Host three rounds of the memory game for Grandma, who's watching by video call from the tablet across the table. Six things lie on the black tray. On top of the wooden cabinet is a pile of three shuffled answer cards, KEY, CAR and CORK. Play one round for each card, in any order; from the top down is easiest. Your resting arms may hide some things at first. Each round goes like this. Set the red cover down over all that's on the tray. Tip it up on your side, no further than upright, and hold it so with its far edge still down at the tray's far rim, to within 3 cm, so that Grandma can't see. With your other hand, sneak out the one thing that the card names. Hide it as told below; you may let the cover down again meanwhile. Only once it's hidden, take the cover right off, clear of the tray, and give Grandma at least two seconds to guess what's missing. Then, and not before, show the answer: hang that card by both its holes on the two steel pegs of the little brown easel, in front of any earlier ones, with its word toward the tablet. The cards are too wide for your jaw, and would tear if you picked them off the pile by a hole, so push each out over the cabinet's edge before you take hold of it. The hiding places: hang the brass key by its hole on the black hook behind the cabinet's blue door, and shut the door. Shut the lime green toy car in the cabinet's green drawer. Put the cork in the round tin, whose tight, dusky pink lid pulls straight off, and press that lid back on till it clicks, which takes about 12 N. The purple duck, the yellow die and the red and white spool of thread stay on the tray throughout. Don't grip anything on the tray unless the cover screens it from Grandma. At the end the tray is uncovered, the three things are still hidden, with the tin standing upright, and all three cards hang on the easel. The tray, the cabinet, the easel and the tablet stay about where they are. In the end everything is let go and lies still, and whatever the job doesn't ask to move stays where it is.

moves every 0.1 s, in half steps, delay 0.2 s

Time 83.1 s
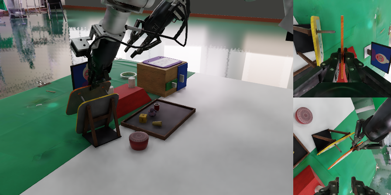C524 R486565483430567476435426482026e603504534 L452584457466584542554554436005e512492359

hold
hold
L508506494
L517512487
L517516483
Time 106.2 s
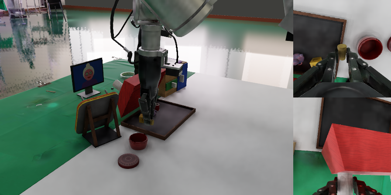C524 R493600518481595476457470415031e569500511 L500616440495600505547498588017e515510385

L485504463502510502490
L497502484
L504500504
hold
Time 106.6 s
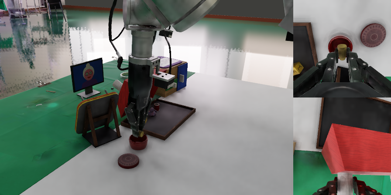C524 R493600518481595476457470415031e569500511 L495617430494600506554498584017e514506373

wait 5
L500516500
L500532502
L502534498
L500530498
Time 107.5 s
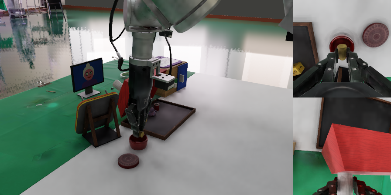C524 R493600518481595476457470415031e569500511 L495620431494600507554498584017e515507373

L498528498
L500528500
L500516498e512514504
L500504498e510510500
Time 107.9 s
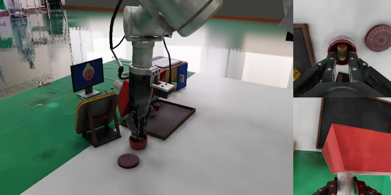C524 R493600518481595476457470415031e569500511 L495626431494600507554498584017e516509375

L504504496500498498514
L504504496500500498508
L502504496500500498506
L504504494
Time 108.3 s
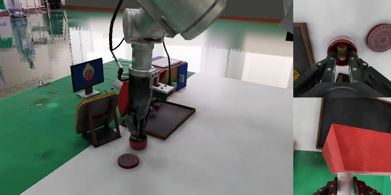C524 R493600518481595476457470415031e569500511 L495626431494600507555497584023e517510375

L504504494
L504504494
L504482496
L502460496
L494458496500502502540
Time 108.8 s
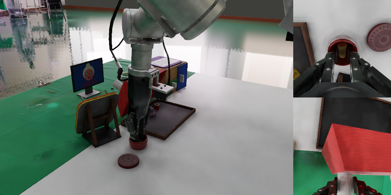C524 R493600518481595476457470415031e569500511 L496625430495600507555497584023e517509374

L490466494500504502540
L489484472500508500540
L482494455500512500540
L475504427498518500540
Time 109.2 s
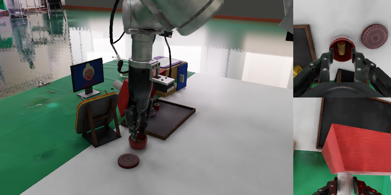C524 R493600518481595476457470415031e569500511 L495619428495600507558497581038e516506370

L473508415498526498540
L473508419498524498540
L478508433498520500540
L491504464498510500540
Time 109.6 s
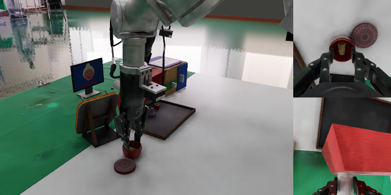C524 R493600518481595476457470415031e569500511 L489620413497600507571497570038e516501362

L499502484498500500540
L502500500500500500540
L500500500500500500540
L500500500500500500540
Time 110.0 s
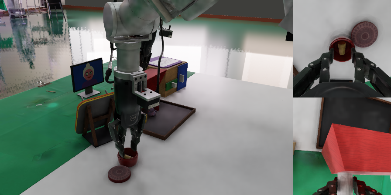C524 R493600518481595476457470415031e569500511 L487620409497600506574498567038e516499359

L500500500500500500540
L487500467500486500540
L476500435500470500540
L471500419498464500540
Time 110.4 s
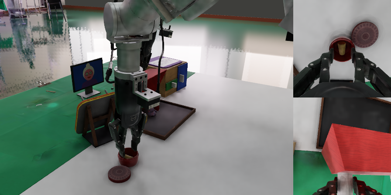C524 R493600518481595476457470415031e569500511 L487620408497600507572497569038e517498357

L475500427500464500540
L484500457500478500540
L495500484500492500540
L500500502500498500540
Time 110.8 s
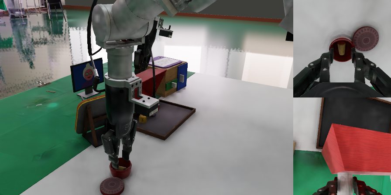C524 R493600518481595476457470415031e569500511 L483620394495600505555498583038e518495352

L500500502500500500540
L500500502500500500540
L500500502500500500540
L500500502500500500540
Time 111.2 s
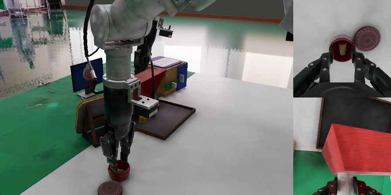C524 R493600518481595476457470415031e569500511 L483620394495600505554498584038e519494351

L495500482500500500540
L489500462500500500540
L480500435498498500540
L479500425498498500540
L480500433500498500540
L486500447500498500540
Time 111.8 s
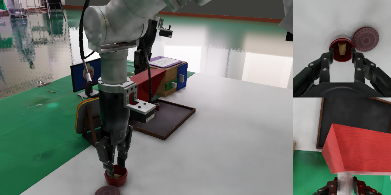C524 R493600518481595476457470415031e569500511 L481620384496600506555497584038e520492348

L491500470500500502540
L496498488498500502540
L500498498500500500540
L498500500500500500540
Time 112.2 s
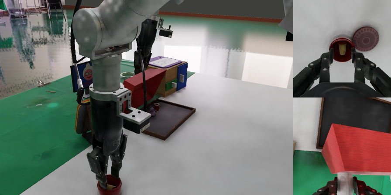C524 R493600518481595476457470415031e569500511 L479620378495600506554498584038e521489346

L498500498500500500540
L498500498500500500540
L498500500500500500540
L498498500500500500540
